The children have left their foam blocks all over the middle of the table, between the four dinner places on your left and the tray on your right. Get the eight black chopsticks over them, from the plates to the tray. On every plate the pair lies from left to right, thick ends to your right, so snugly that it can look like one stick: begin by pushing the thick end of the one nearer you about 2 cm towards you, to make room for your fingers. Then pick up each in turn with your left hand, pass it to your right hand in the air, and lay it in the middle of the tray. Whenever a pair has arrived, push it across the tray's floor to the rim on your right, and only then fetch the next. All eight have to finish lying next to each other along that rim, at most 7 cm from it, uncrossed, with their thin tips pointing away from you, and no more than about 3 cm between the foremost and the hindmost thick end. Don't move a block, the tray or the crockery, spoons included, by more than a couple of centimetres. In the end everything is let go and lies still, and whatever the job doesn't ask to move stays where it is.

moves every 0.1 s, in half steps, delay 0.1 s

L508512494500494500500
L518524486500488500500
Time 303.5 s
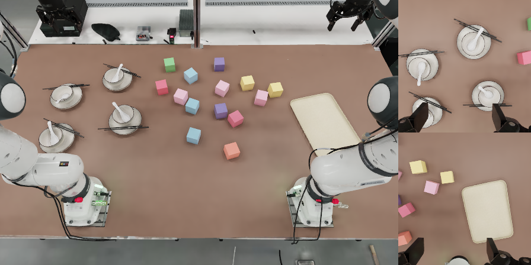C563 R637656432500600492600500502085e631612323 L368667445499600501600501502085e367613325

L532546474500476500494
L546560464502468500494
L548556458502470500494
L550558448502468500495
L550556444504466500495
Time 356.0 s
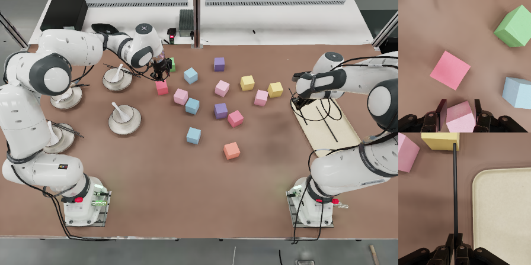C563 R633756410500600498598500520005e630612322 L454750456511599512567484573039e380634363

R572494476506496486494 L448504530492484506500
R572502474506496488494 L448504534492484506495
R574510476506496486494 L448508534492484504495
R584516474506496486494 L440512540490480504495
R568514478506498488494 L452512534492484504500
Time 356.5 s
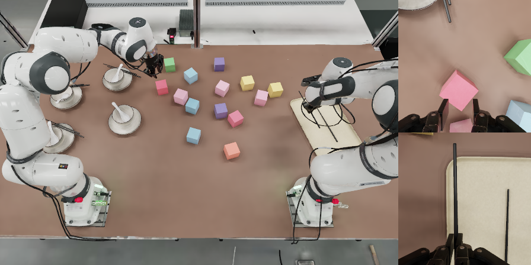C563 R648757405509600501597491524005e632611319 L442749462506599509558489581034e378635364

R564526480506500490494 L450516538490484504500
R562540484506500490494 L452520540490482504500
R568554482504500490494 L446522546488480504500
R556552486502500492494 L458522540490484502500
R556562488502500492494 L452526544490484502500
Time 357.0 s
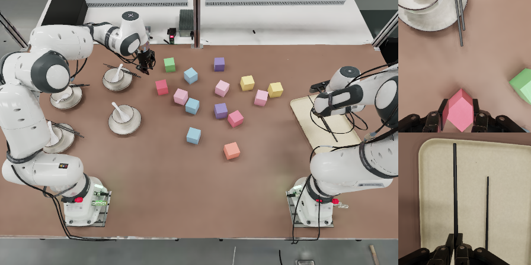C563 R661761401515599504596485525005e635612321 L430748468502600506548494587034e377636365

R558568492502500492494 L446528546490482502500
R562574490502500492494 L440528548488482502500
R548562494 L456526542490486500500
R536554500 L462534538492492500495
R524542510 L470540534494496500495
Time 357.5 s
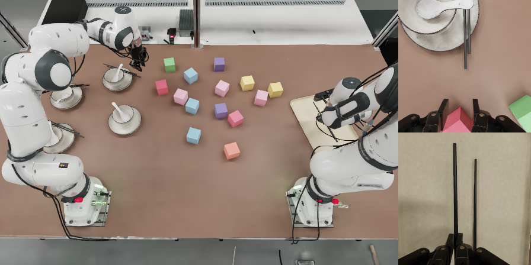C563 R671771396519598505595481525005e639614329 L420749474500600502539498592034e375640369

R520536514 L472542530
R518532512 L472540528
R516530510502500496494 L474536526496500500500
R514526510 L480532522
R508526510 L484530520
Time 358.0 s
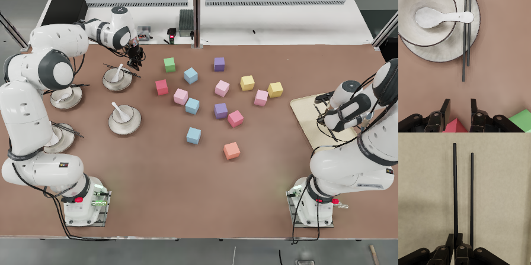C563 R673775396520598505595480524005e641616335 L414753478500600502535499594029e374643371

R504524512 L486530518496504500500
R500524514 L486530520496506500500
R500524514 L484532520496506500500
R500524514 L484532520496506500500
R502522514 L488530516496506500500
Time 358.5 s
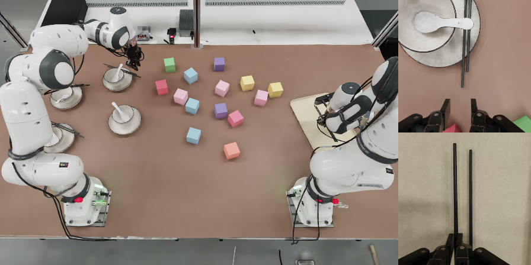C563 R674777396520598505595479524005e642617337 L412755479500600501534499594029e373644373

R502520512 L492526514496506500500
R502516512 L494522512496506500500
R500514512 L496520512496508500500
R500514512 L496520510496508500500
R500514512 L496522510496506500500
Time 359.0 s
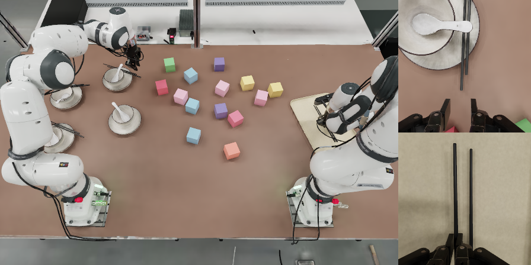C563 R674777396520598505595479524005e642618339 L411755480500600501534499594029e373645373

R500514510 L496520510
R500512508 L498516508
R502506504 L500508506
L500500502
L502494498
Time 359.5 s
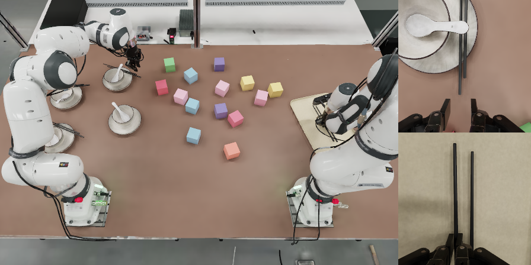C563 R674780398521598505595479524005e642619342 L411759481500600499536501593029e373648376

R500494498 L500492496
R498494498 L498494496
R498496498 L494496496
R498496498 L494496496
R498496498 L494496496
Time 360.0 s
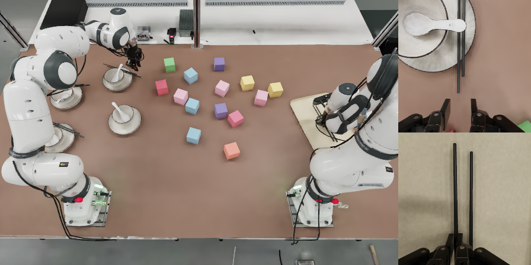C563 R674780398521598505595479525005e642620342 L411758482501600499537500593029e373648376

R498496498 L496496494
R498496498 L498496494
R498496498 L498496494
R498496498 L498498494
R498496498 L498498494
R498496498 L498500494
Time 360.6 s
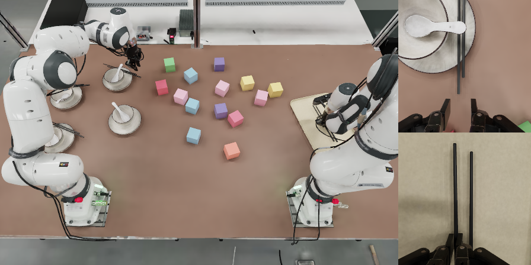C563 R674780398521598505595479524005e642620342 L411758482500600500537500593029e373648376

R498496498 L498500496
R498496498
R498496498
R498496498
R498496496
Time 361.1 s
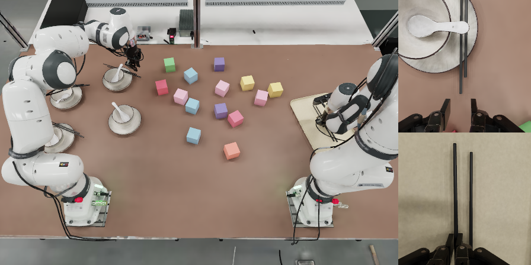C563 R674780398521598505595478524005e642619342 L411758481500600499537501593029e372647375

R498498496
hold
hold
hold
hold
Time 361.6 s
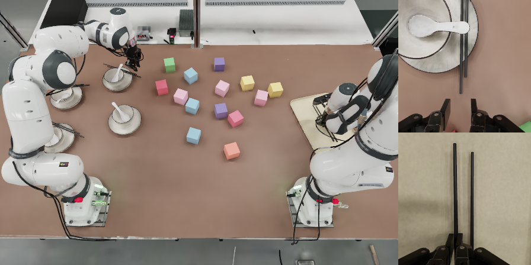C563 R674779398521598506595479524005e642619341 L410758481500600499536501593029e372647375

hold
R502500500498500500540
R502500500498500500540
R502500500498500500540
R502500500498500500540
R502500500500500500537
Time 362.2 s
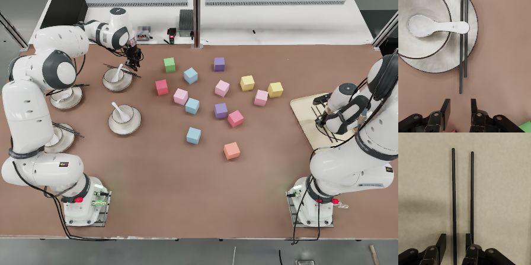C563 R674779397521598505595479524035e642619341 L411758481500600499536501593029e372647375

R502500502500500500525
R502500502500500500513
hold
hold
hold
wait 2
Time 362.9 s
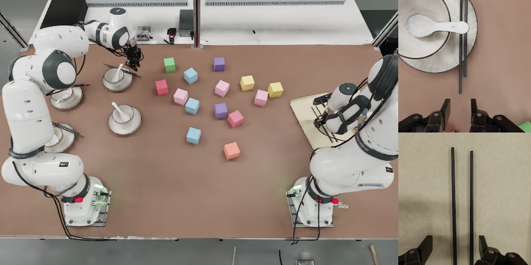C563 R674779397521598505595479524066e642619341 L411758481500600500536500593029e372647375

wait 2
R500506502
R500512502
R500514502
R500514502
R500514502
R500514502
R500514502
R500514502
R500512502
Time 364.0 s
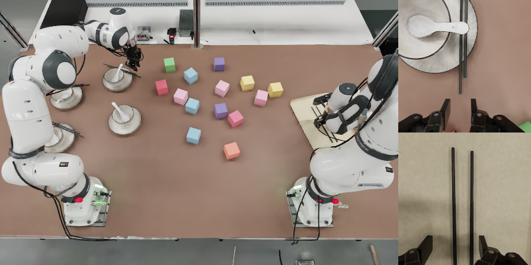C563 R674779397521598505595479524066e642619341 L410758481500600500536500593029e372647375

R500512504
R500508504
R500506504
hold
hold
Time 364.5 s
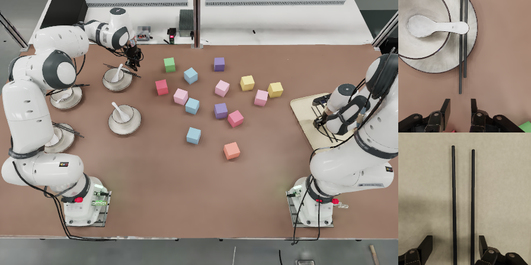C563 R674781397521598505595479524066e642620343 L410758481500600500536500593029e372647375

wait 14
R508498500
R518498502
R528500502
R536500504
R542502508
R544504510
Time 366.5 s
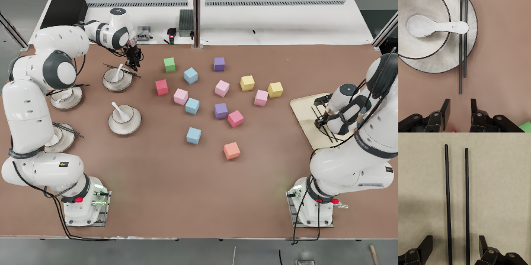C563 R677781398521598505595478523066e643620344 L411758481500600500536500593029e373648375

R542506512
R538508514
R534512516
R534514516
R534518516
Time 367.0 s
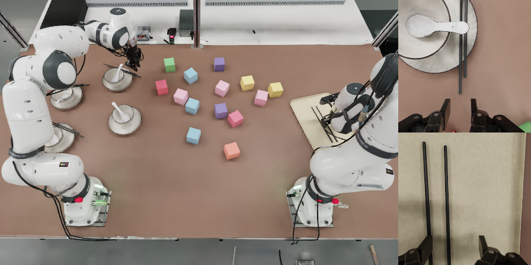C563 R684779399522597506595477523066e645621343 L411758481500600500536500593029e373648375

R536518516
R536518516
R536518516
R534518514
R534518514
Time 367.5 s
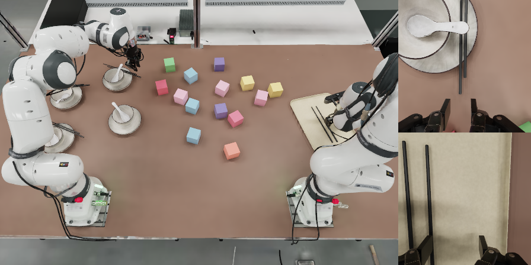C563 R690779400522597507595477523066e648622344 L411758481500600500536500593029e373648375

R534516514
R536516514
R536516514
R536516514
R536518514494498502500
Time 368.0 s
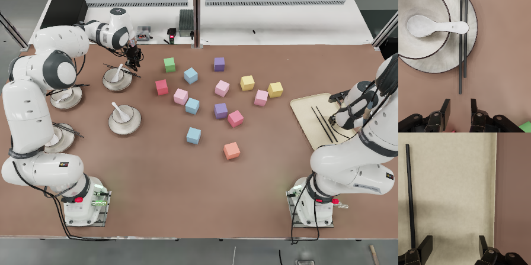C563 R696779402522597507595477523066e651623344 L411758481500600500536500593029e373648375

R536518514494498504500
R536518514496498504500
R536518514
R536518512
R534516512
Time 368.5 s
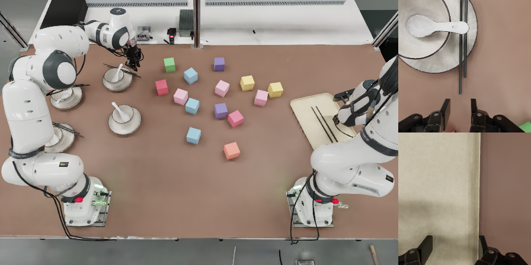C563 R702779404522597507595477523066e654624345 L411758481500600500536500593029e373648375

R534516514
R534516514
R532516514
R530518512
R524518512496500504500
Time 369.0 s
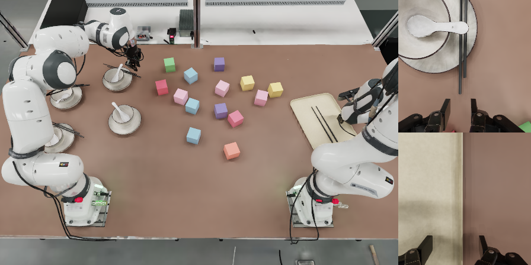C563 R708779405522597507594477523066e657625345 L411758481500600500536500593029e373648375

R520518512496500504500
R518516512496498504500
R514516510496498504500
R514514508496498504500
R516514508496498504500
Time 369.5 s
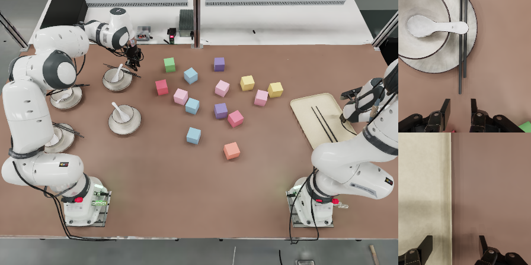C563 R712779406523597507594476523066e659626345 L411758481500600500536500593029e373648375

R512514508496498506500
R508514508496498506500
R504516506496498506500
R502516506
R500516506
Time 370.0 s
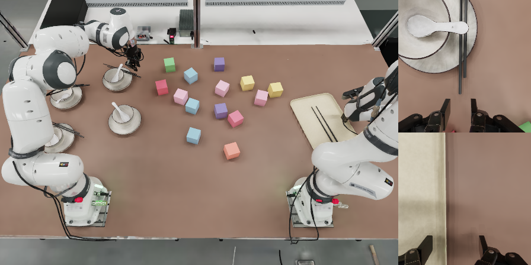C563 R714779406522597506594477524066e660626345 L411758481500600500536500593029e373648375

R500516506
R500514506
R502510504
R502506502
hold
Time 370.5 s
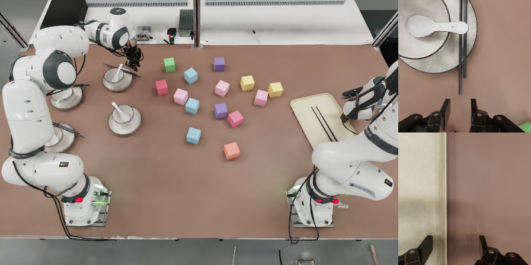C563 R714781407520598505595479525066e661628346 L411758481500600500536500593029e373648375

hold
R498496498
R498496498
R498496498
R498496498
R498496498
R498496498
R498496498
R498496498
R498496498
R498496498
R498496498
R498496498
R498496498
R498496498
R498480498
R498464498
R472450492
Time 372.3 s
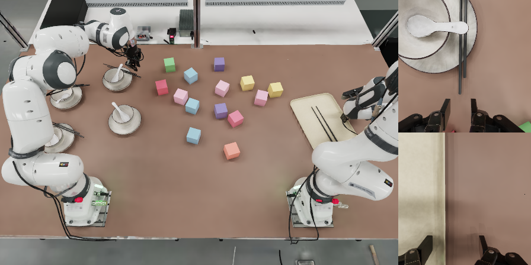C563 R714781407520598505595479525066e661627345 L411758481500600500536500593029e373648375

R446442484
R450456480
R434470474
R422486472
R410496472
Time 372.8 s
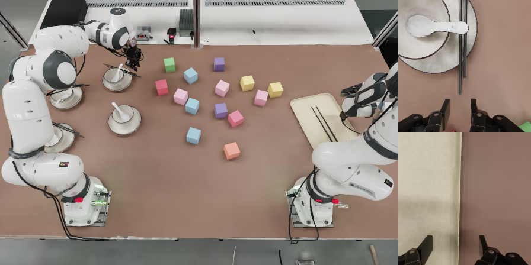C563 R707774406520598505594480526066e655622340 L411758481500600500536500593029e373648375

R402498474
R404494474
R408492474504504496500
R412490476506502496500
R420490478506502496500
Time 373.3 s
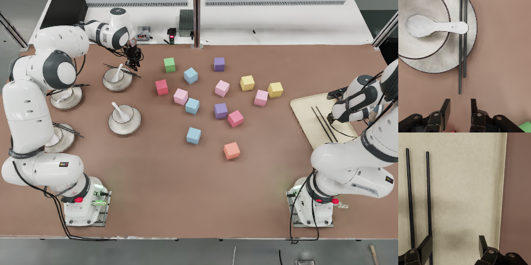C563 R688774401519598503595481526066e649619337 L411758481500600500536500593029e373648375

R430490482506502498500
R448490488506502498500
R462500492506502498500
R474510494506502498500
R482514498506502498500
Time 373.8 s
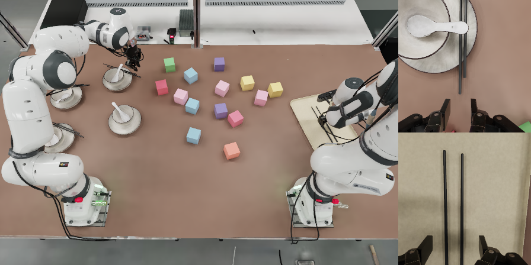C563 R677774398520598503595480525066e644617335 L411758481500600500536500593029e373648375

R488518500506502500500
R492522504
R494526506
R496532508
R496536508
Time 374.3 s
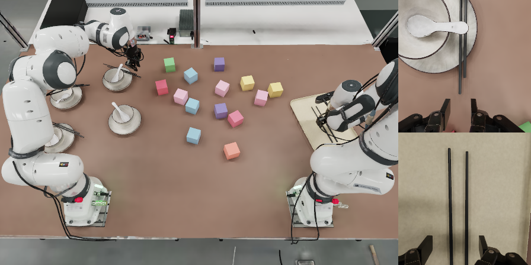C563 R675775397521598504594478525066e644617335 L411758481500600500536500593029e373648375

R496540510
R498534512
R500528514
R502522518
R504520518
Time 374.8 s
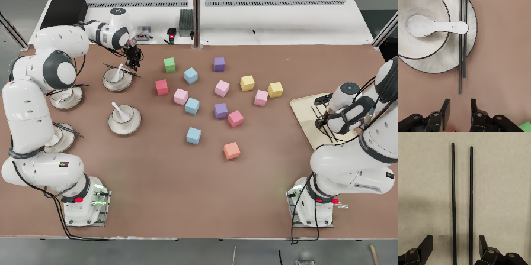C563 R674778395521598504595479524066e645618338 L411758481500600500536500593029e373648375

R502518518
R502518516
R502518514
R502516510
R500510506
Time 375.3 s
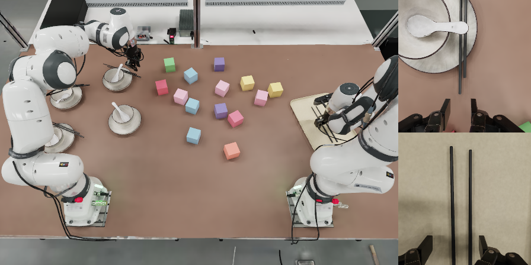C563 R675779397520598505595479524066e645619340 L411758481500600500536500593029e373648375

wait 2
R500492498
R500492498
R500492498
R500492498
R500492498
R500492498
R500492498
R500492498
R500492496
R500494496
